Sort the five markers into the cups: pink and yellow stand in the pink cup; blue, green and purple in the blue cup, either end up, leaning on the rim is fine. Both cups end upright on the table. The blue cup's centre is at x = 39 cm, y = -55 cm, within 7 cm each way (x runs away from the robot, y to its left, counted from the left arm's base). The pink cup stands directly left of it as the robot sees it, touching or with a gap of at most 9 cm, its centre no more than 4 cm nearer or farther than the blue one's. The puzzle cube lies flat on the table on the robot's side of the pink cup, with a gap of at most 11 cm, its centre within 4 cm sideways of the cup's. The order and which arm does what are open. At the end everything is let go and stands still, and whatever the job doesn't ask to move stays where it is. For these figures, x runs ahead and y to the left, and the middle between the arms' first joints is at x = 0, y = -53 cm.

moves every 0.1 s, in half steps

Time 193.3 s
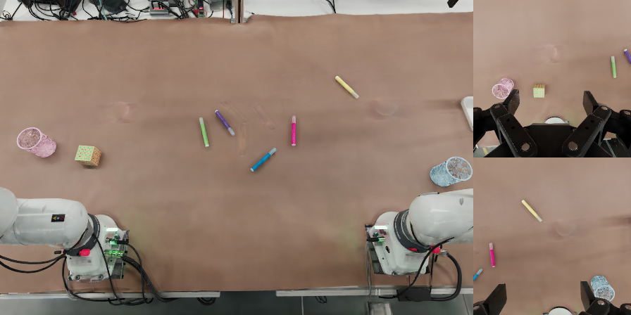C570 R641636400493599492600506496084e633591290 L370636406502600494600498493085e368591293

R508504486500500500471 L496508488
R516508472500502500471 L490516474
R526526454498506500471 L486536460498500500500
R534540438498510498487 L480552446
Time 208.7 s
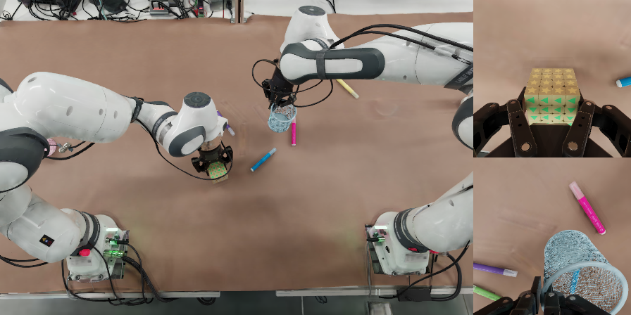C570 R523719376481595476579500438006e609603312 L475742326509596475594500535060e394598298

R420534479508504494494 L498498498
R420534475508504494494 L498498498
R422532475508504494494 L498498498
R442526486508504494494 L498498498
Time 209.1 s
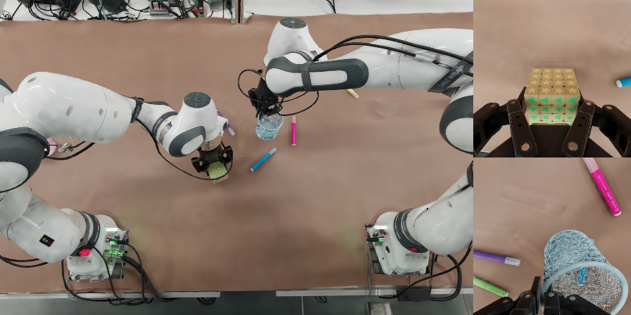C570 R512723370482595476579499439006e604605314 L475742326509596475594500535060e394598298

R450524490508506494494 L498498498
R458522496508506494494 L498498498
R460522496510506494494 L498498498
R462522498510504496494 L498498498
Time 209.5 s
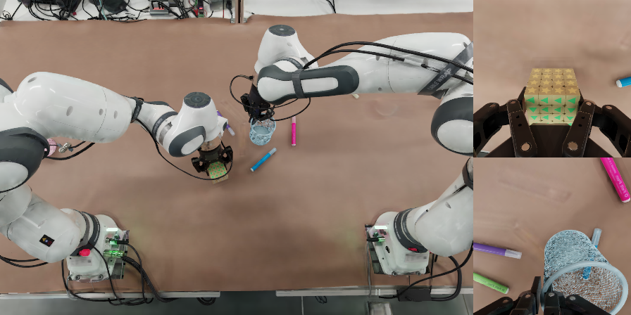C570 R507725367483596476579499438006e602607315 L475742326509596475594500535060e394598298

R472518502510504496494 L498498498
R478518504508504496494 L498498498
R482518508508504496494 L498498498
R482518508508504496494 L498498498
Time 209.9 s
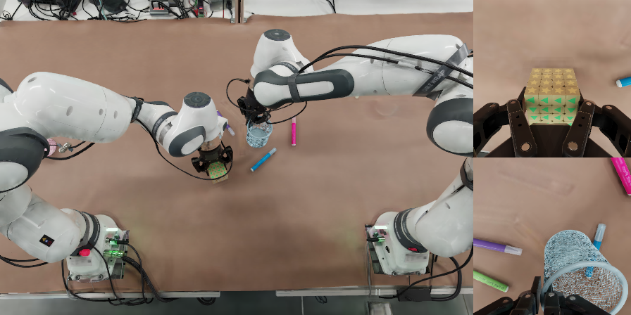C570 R504727365483595476579499439006e600608315 L475742326509596475594500535060e394598298

R480520506508504496494 L498498498
R478522504510506496494 L498498498
R478522504510506496494 L498498498
R482518506510504496494 L498498498
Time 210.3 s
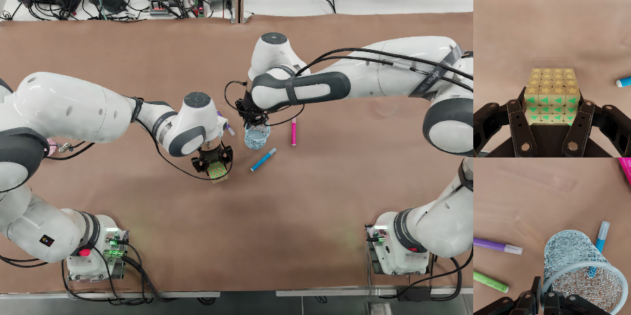C570 R503728364483596476579499438006e599609316 L475742326509596475594500535060e394598298

R488512508508504496494
R492508512508504496494
R492506514508504496494
R492506512508504496494
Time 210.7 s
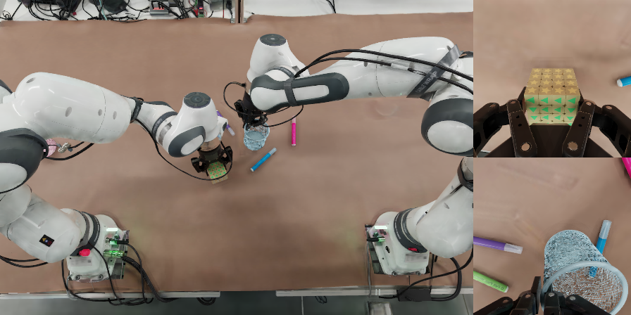C570 R502729364483596476579499438006e598610316 L475742326509596475594500535060e394597298

R494508512508504496494
R494508508508504498494
R494506504506504498494
R498504502
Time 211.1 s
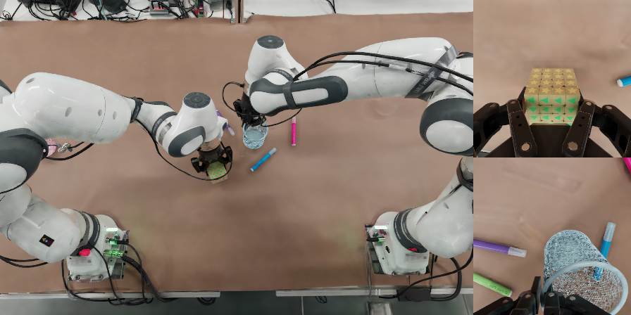C570 R501730365484597480578500437006e598610317 L475742326509596475594501535060e394597298

R500500500
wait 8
L502514502
L504528502
L506538502
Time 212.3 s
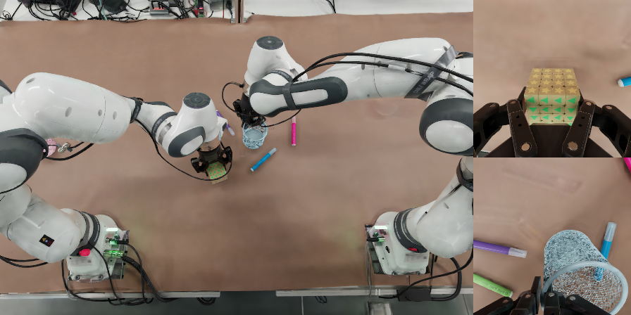C570 R501730365484597480577500437006e598610317 L474742326509596475594501535060e394597298

L508546504
L512548508
L514548510
L512546512
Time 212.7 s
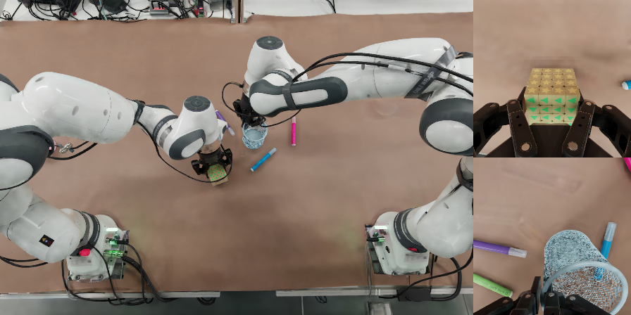C570 R501730365484597480577500437006e598610317 L475745325509596474594501535060e395598300

L512544514
L512536516502500500525
L510530516502500500525
L510524516504500500525
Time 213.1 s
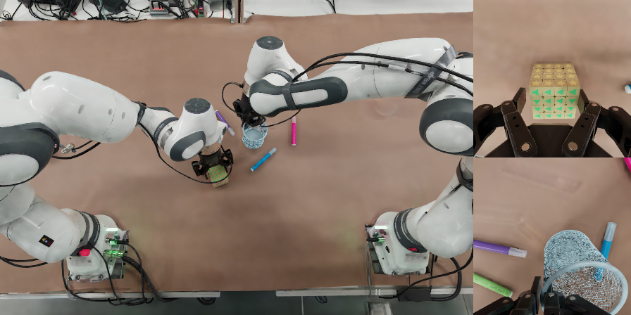C570 R501730365484597480577500437006e598610317 L475748325510596474593500536076e396600301

L510522516504502500515
L510522514
L508522514
L506522512
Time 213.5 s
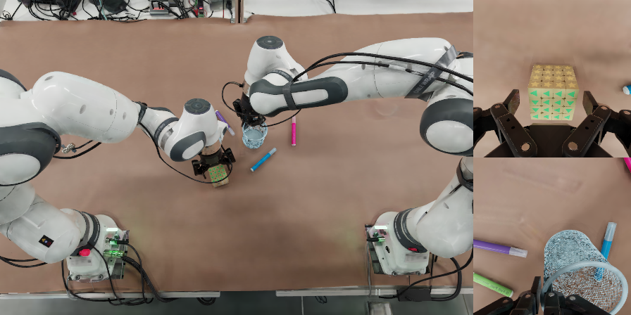C570 R501730365484597480577500437006e598610316 L475749326510596475594499535085e397600302

L506518510
L506512506
L504504504
L502498500
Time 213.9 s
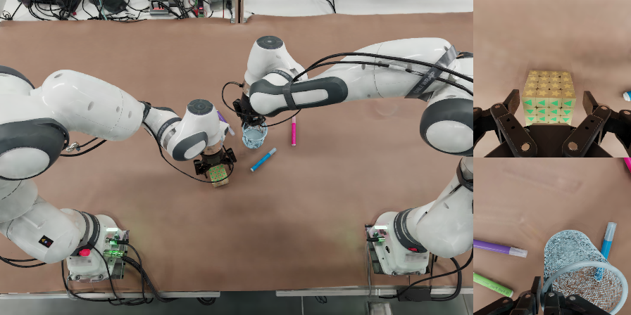C570 R501730365484597480577500437006e598610316 L476751327509596475594500535085e398602304

L500494500
R500514502 L498494498
R498528504 L496494498
R494536506 L496496498
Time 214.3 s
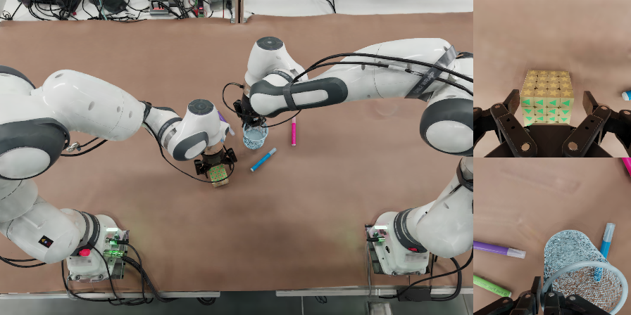C570 R502731365484597480577500437006e598610317 L477751327509596475594500535085e398602304

R488542510 L496496500
R482544512 L494478498
R478542514 L492460498
R478540514 L490432496
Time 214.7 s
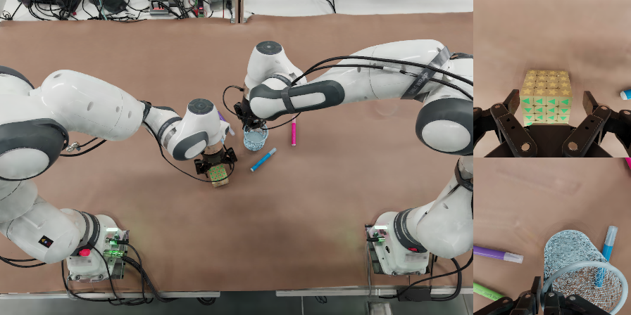C570 R502735365485597481577499437006e597611317 L477750327509597476594499535085e398601303

R480536514 L488406494
R480530516 L488404490
R480524516498500502532 L472414508498498500471
R480518514498500502532 L458430526496496500471
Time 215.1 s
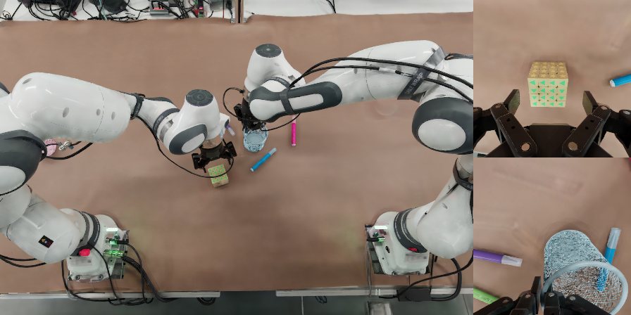C570 R502737365485597481577499437012e596612318 L475738329508597478594500534076e393597297

R480516514498500502532 L440452542496496500472
R480516514498500502521 L430468551496498498488
R482516512498500502508 L424478555
R484516510 L420482553498502498500
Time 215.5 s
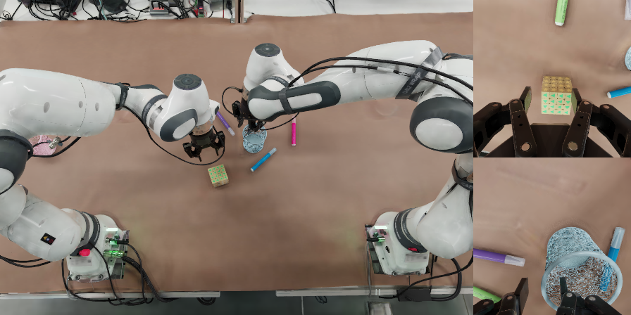C570 R500737366484597480577500436038e596613319 L467734339507598479593501537056e389595294

R490498506 L420482549
R496474502 L420482545
R504440496 L420482539500504498500
R512412490 L422482537
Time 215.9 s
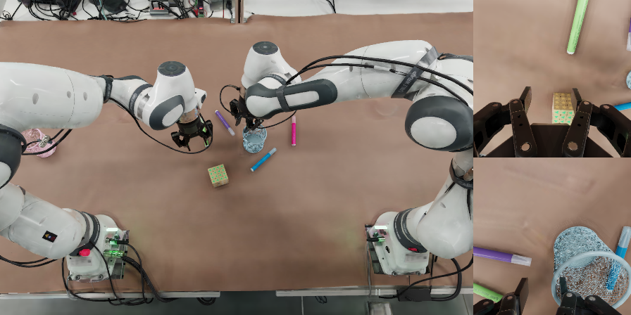C570 R498736368483597480577500436038e595615320 L457733348507598480593501538056e386594294

R518408486 L434484525
R494418480504490494500 L430484525500506500500
R468436476510484492500 L424486529500506500500
R446466474516474486540 L414486533502508500500
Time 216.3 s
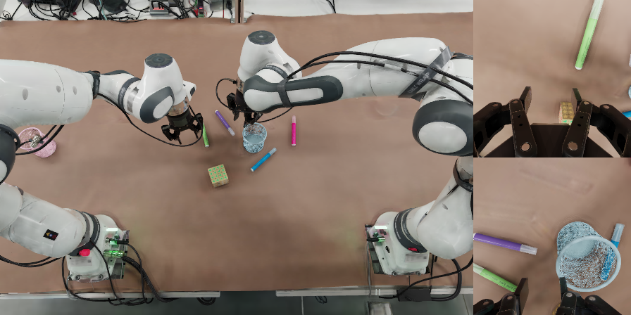C570 R496726368487598483581501441038e595612317 L448731354507598481592501538056e383593293

R432490475522468484540 L404486539502508500500
R428512481526464482540 L400486537502506500500
R428528491526462482533 L400486533502506500500
R432538497528462484520 L400486529502506502500
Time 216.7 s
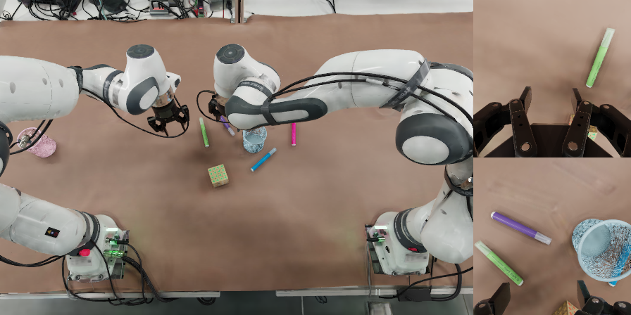C570 R485727364497600497590501457081e586617314 L436731362507598483592500538056e380592293

R434540501528462484507 L400488527502508502500
R436540504528462486500 L400488523502508502500
R438540504530460488500 L400488521502508500500
R442542504530460490500 L400488519502506500500
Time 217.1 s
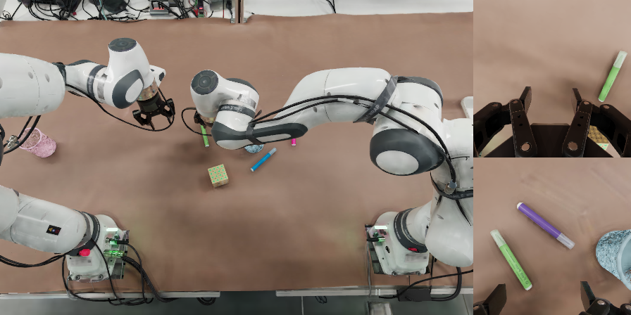C570 R475735364503599513597500476085e577625312 L423730368506599484592501538056e377592292

R444544504530460492500 L398488517502506500500
R446548504532458496500 L398488513502506500500
R450554504532458498500 L398488511502508500500
R458558504532458500500 L398488509502508500500
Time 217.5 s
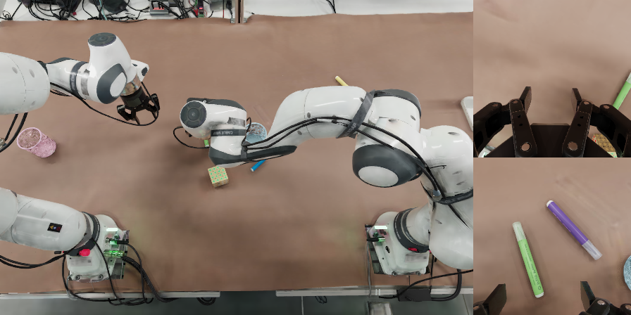C570 R467743364501595531600500497085e570631309 L409729372505599486592501538056e374591291

R466560504530460502500 L398490507504508500500
R478556504528464502500 L398490503504506500500
R490550502524468504500 L398490501504506500500
R500540500518474504500 L400490501504506500500
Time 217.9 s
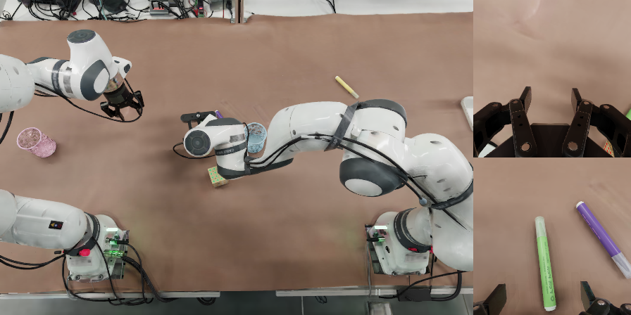C570 R461753364493589545599500516085e565636306 L395728375504599487592501538056e372591289

R506530500514478504500 L400490501504508500500
R512514500508488502500 L400492499506508500500
R512500498504494502500 L400492495506508498500
R512492498 L400494491506506498500
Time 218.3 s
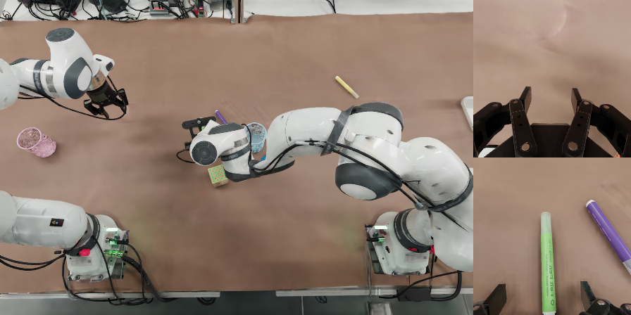C570 R461757365489586549597499523085e564638305 L380728377503599489592501538056e369590288

R512488498 L400492489506506500500
R512490498 L400492487506506500500
R514490498 L402492485506508500500
R514490498 L402492481506508500500
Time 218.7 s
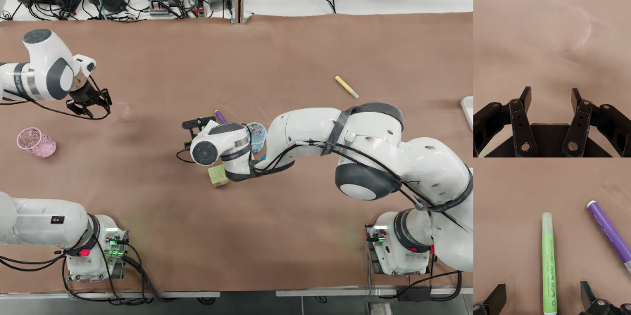C570 R461757365488586549597500523085e564638305 L366728377502600491592501538056e367590287

R514490496 L402492479506508500500
R512488496 L402492477506506500500
R508488496 L404492475506506500500
R506492498 L404494471506508500500
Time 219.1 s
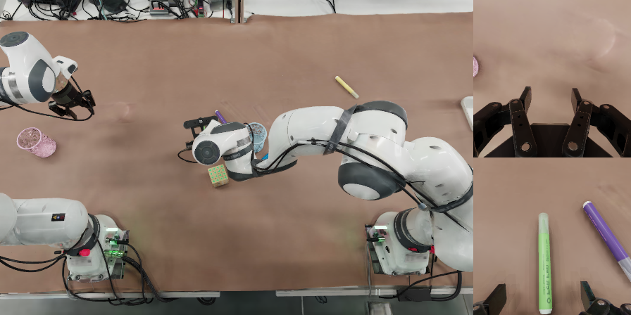C570 R462756364488586549597500523085e565636304 L351727376501600493592502538056e365590285

L406494469506508500500
L406494465506508500500
R498506502 L408492463506506500500
R496506502 L408492461506506500500
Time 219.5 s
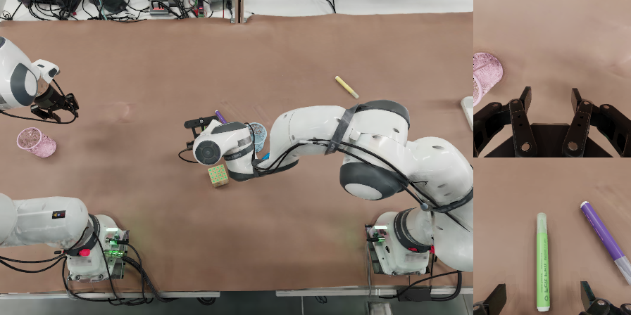C570 R463755364488586549597500523085e565635304 L339727373501600494592502538056e363590284

R496504502 L410492459506506500500
R496504502 L412492457506508500500
R496504502 L416494455506508500500
R496504502 L440494464506508498500
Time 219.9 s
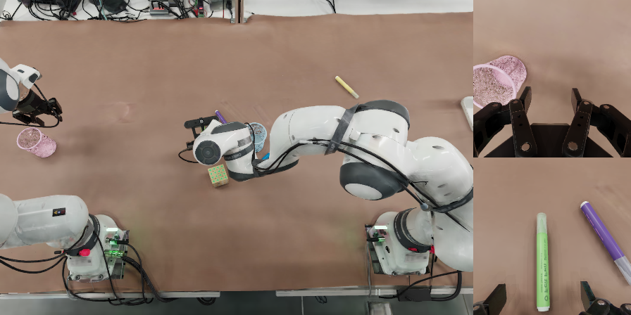C570 R463755364488586549597500523085e565635304 L324727368500600496592501538056e361590282

R496504502 L450494466506506498500
R496504502 L460494468504506500500
R496504502 L462494470504506500500
R496504502 L466494472504508500500
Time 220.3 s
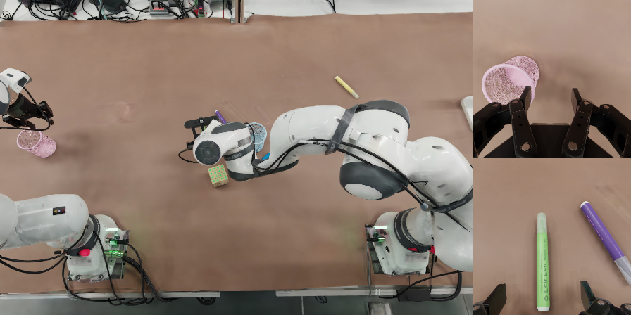C570 R463755364488586549597500523085e565635304 L317727365500600497592501538056e360590281

R496504502 L470494474504508500500
R496504502 L476494474504508500500
R494502502 L480494476504508498500
R494500502 L482494476504506498500
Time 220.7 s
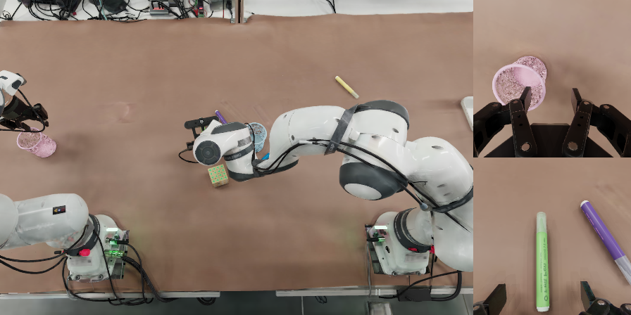C570 R463756364488587549597500523085e565635304 L313727364499600497593502538056e359590281

R494500502 L480494476504506498500
L482494478504506498500
L486494480504506500500
L492494484504506500500
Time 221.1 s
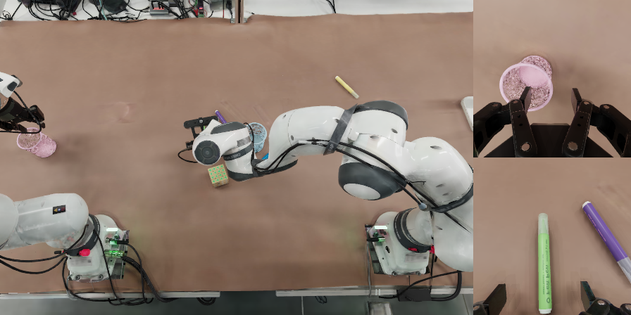C570 R462756364488586549597500523085e565636304 L311727362499600498592501538056e359590280

L498494486504508498500
L500494486504508498500
L500492486504508498500
L500494488504504498500
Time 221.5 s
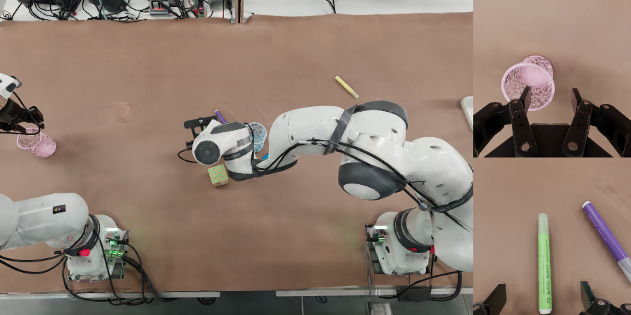C570 R462756364488586549597500523085e565636304 L310727361499600498593501536056e359590280

L502494490
L504496496
L504498500
L504500504
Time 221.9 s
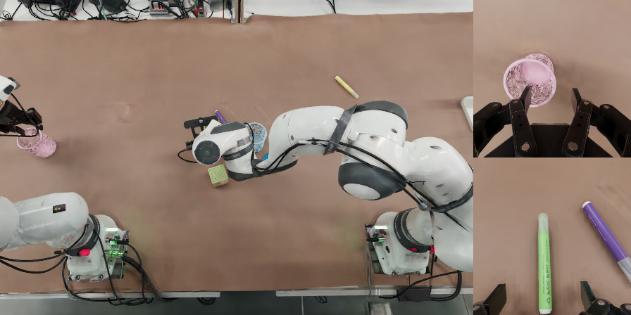C570 R462756364488586549597500523085e565636304 L310726360500600500594500535056e359590277

L502502506
L502504506
L502504506
L502504506
L502504506
L500504504
L500504504
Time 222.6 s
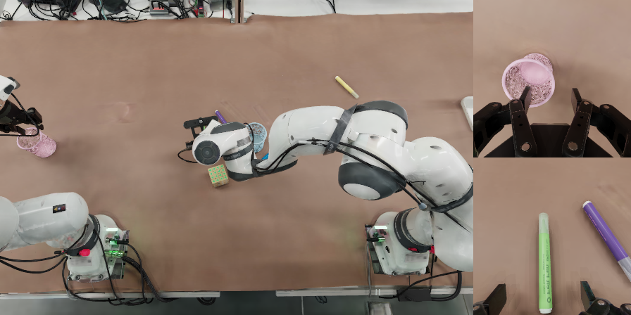C570 R462756364488586549597500523085e565636304 L311726360500600500593500536056e359589277

L498504504
L498504502
L496504502
L496504502
R502500500500500498460 L496504502
R502500500500500498460 L496502502
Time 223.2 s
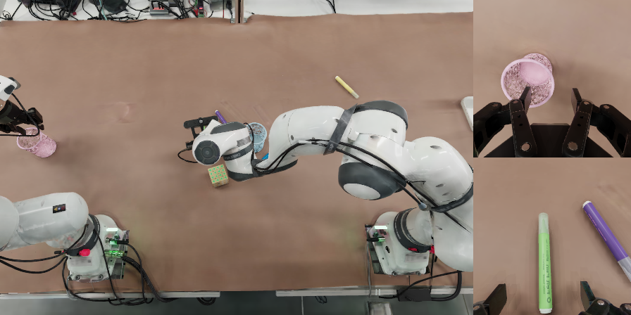C570 R462756364488586549597500523076e565636305 L311726360500600500593500536056e359590277

R502500500500500498460 L496500502
R502500500500500498460 L496498502
R502500500500500498460
R502500500500500498460
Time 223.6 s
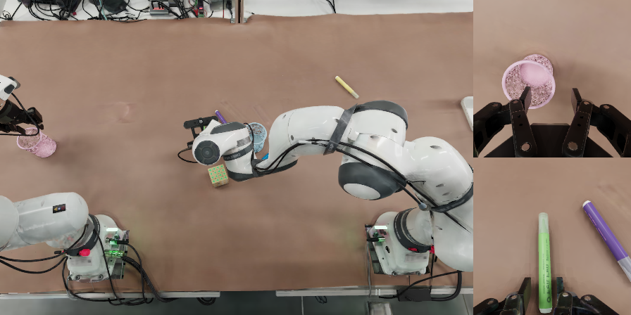C570 R462756364488586549597500523031e565636305 L310726361500600500593500536056e359590278

R502500500500500500469
R500498500500500500485
R500498500500500500485
R500498500500500500485
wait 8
R502484500
R502468500
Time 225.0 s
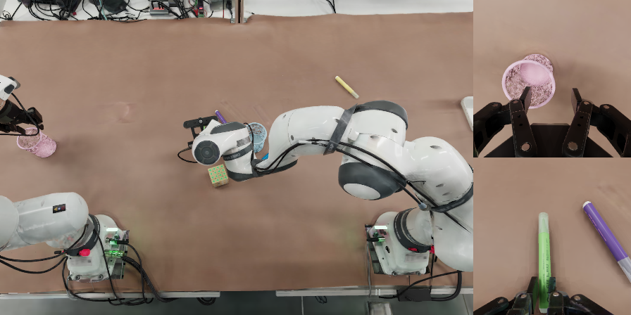C570 R462755364488586549597500523014e565635305 L310726360500600499593500536056e359590278

R514438496492502498490
R528414490486502496490
R546402482470506494490
R564400474458508492490
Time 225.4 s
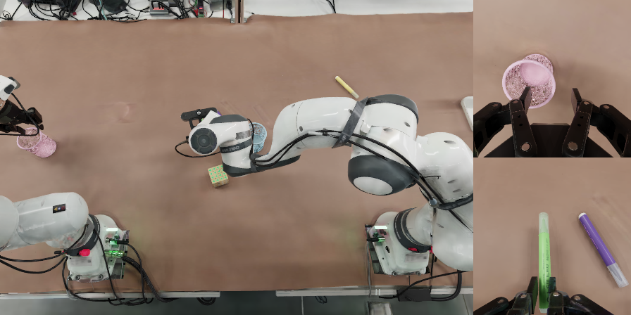C570 R463745365490590543598500522014e569630306 L310726360500600499593500536056e359590278

R576404469450508490490
R580410467448508490490
R580416465448508490490
R578422463448510492490
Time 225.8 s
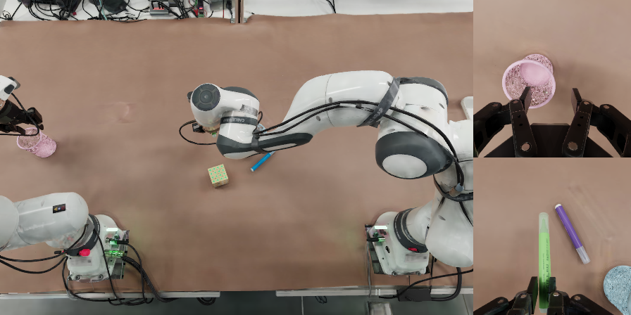C570 R473730362497598519598499518014e579621311 L310726360500600499593500536056e359590278

R574426461448510494490
R572426463448510494490
R570424465448510494490
R566422467448510496490
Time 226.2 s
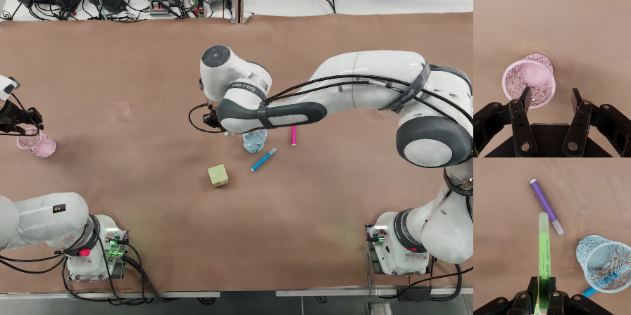C570 R485719358503600493599498514014e587616314 L310726360500600499593500536056e359590278

R562422468448510496490
R562424468446512498490
R564426470446512498490
R564428470446512500490
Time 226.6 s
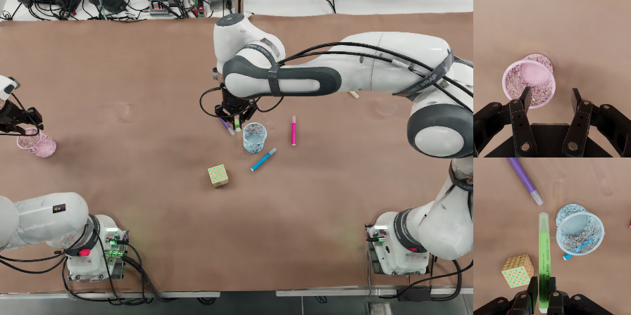C570 R496708354505594466599498510014e593614317 L310726360500600499593500536056e359590278

R566434473450512500490
R564438470452512500490
R558458472458510500490
R548476474464510500490
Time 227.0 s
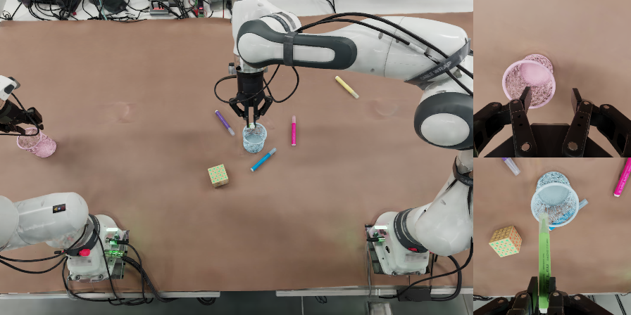C570 R505700351505584447600499507014e597614321 L310726360500600499593500536056e359590278

R538492478470508500490
R526500480478508500490
R514512482480508502490
R504520484484508502490
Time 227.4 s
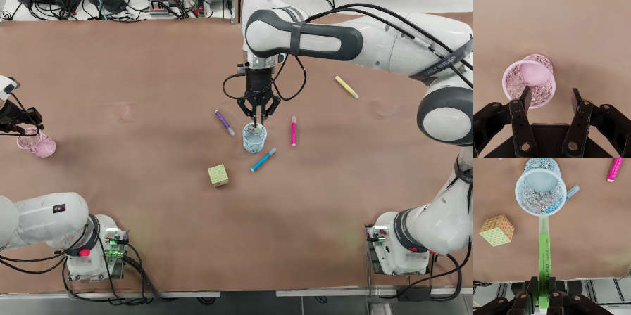C570 R511698349504577437600499505014e600614323 L310726360500600499593500536056e359590278

R500524488484506502490
R498526490484506500490
R498526492484506500490
R496526494484508500490
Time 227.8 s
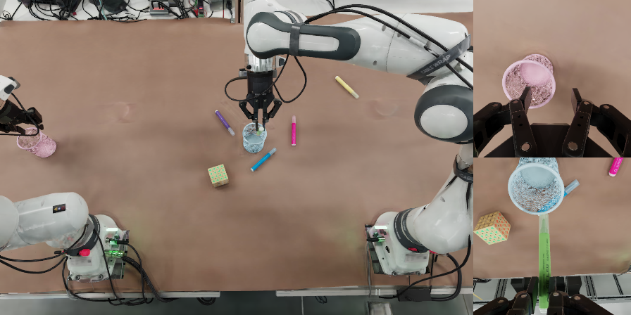C570 R513701348504574433600499505014e600615324 L310726360500600499593500536056e359590278

R494518496488508502490
R492512498490506502490
R492506500492506502490
R490504498494506502490
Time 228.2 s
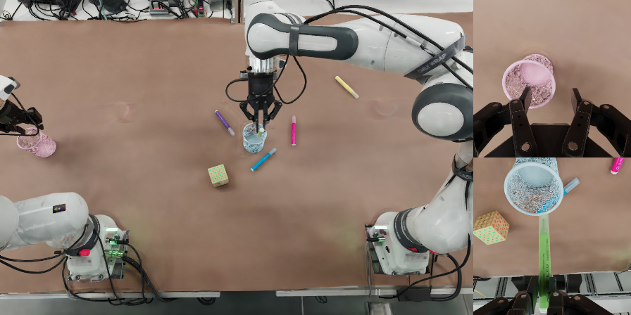C570 R513703348503572431600499504014e600616325 L310726360500600499593500536056e359590278

R490502498494506502490
R490502500494506502490
R492504500496506500490
R494506502
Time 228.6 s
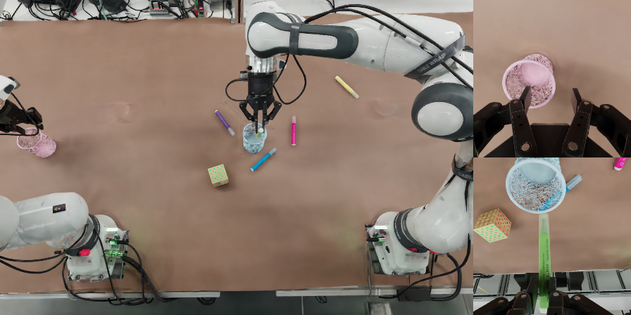C570 R512703347502571430600500503014e600617326 L310726360500600499593500536056e359590278

R496506502
R496502502
R496500504
R496498504
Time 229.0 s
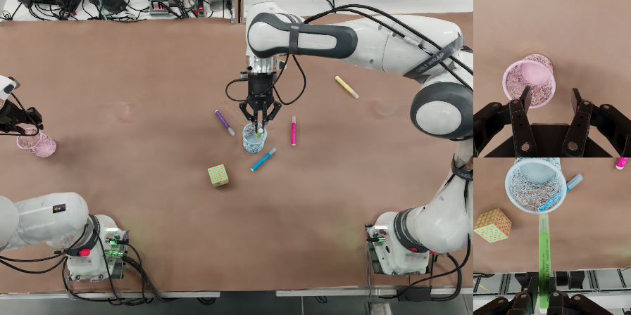C570 R512703347501570429600500502014e600617326 L310726360500600500593500536056e359590278

R496500502
hold
hold
hold
